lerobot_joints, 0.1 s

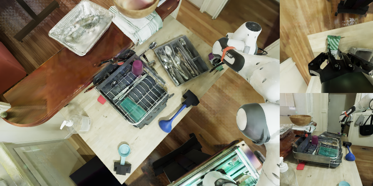R joints -27 56 -14 -75 13 129 -48, 582 -449 32, -4 -1 -100, -7 100 -1, 29. Camera 442 217 915, 23 -13 -97, -49 -87 0
{"j1.pos": -26.8, "j2.pos": 56.3, "j3.pos": -14.3, "j4.pos": -75.0, "j5.pos": 13.0, "j6.pos": 128.8, "j7.pos": -47.7, "grip.pos": 35}

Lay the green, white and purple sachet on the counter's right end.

{"j1.pos": -28.0, "j2.pos": 56.9, "j3.pos": -13.3, "j4.pos": -73.7, "j5.pos": 14.9, "j6.pos": 128.9, "j7.pos": -47.3, "grip.pos": 0}
